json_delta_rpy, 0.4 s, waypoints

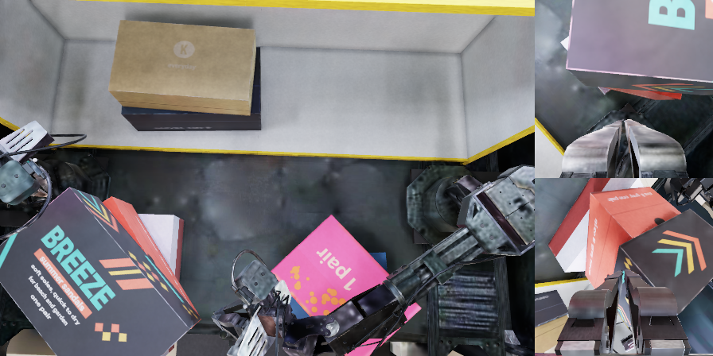R -243 49 280, 2 82 -57, -67 44 60, 0. L -42 362 308, -35 -21 -91, -75 65 13, 0. Camera -147 -29 989, 20 1 -98, 4 -100 0

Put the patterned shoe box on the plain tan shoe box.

{"right": {"position": {"x": -45.6, "y": 27.1, "z": 11.2}, "rotation": {"roll": 5.2, "pitch": 10.3, "yaw": -2.3}}, "left": {"position": {"x": -21.8, "y": 19.8, "z": 0.4}, "rotation": {"roll": -5.3, "pitch": 0.9, "yaw": -1.5}}}
